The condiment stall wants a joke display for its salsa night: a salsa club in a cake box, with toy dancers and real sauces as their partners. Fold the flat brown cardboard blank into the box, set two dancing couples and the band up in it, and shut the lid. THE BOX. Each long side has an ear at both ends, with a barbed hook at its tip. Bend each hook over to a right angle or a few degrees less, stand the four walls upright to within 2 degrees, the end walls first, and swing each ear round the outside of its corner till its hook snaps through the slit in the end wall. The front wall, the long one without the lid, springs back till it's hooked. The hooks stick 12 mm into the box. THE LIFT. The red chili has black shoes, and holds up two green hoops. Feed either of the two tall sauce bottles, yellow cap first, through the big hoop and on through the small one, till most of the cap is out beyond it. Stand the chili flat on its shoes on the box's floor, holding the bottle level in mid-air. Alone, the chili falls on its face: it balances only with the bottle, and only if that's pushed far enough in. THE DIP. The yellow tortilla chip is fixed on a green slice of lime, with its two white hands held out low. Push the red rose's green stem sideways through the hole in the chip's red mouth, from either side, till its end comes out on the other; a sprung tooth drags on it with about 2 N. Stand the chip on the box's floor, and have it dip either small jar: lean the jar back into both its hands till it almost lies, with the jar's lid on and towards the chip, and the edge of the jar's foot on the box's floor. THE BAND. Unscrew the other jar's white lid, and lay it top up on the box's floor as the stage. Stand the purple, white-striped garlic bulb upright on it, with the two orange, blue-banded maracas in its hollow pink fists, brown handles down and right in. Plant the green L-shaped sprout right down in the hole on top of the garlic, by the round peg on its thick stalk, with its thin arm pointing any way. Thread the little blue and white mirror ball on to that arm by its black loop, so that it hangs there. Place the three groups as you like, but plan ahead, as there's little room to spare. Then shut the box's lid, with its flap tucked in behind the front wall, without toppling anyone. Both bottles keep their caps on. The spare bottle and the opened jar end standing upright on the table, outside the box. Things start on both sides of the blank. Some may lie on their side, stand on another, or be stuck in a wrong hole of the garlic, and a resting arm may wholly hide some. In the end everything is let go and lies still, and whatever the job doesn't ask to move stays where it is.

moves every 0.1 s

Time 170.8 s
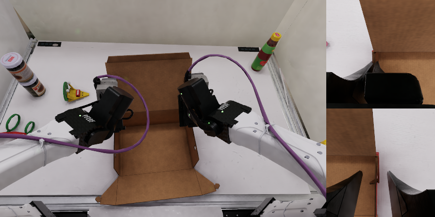C559 R528650335491576564599502512043 L469652329494573568599498511005

R502456498505502502500
R502467498505502501500
R503477499504502500500
R502482501504502500500
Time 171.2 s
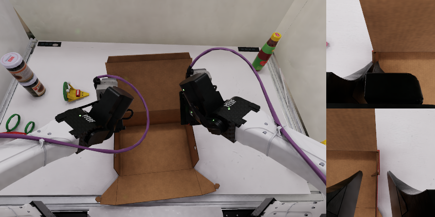C559 R528644333490576564599503512043 L469652329494573568599498511005

R501481504505503501500
R500480505506503501500
R500480506506503502500 L499501499
R500480506506502501500 L499501498
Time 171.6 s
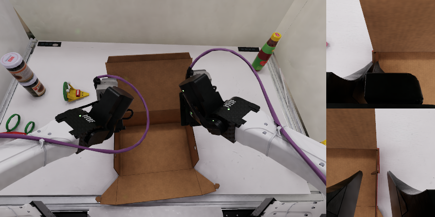C559 R528644333491577563599503512043 L469652329494573569599498511005

R500480507506502501500 L499501498
R500479507506502501500 L498501499
R500479507507502501500 L498501499
R500479507507502501500 L498501499
R500480507507502501500 L498500499
R500480507507502501500 L498501499
R500480507507502501500 L498500499
R500480507507502501500 L499501499
R500480507507502501500
R501480507506502501500 L498501499
R501483507505502501500 L498500499
R502490504503502501500 L498501499
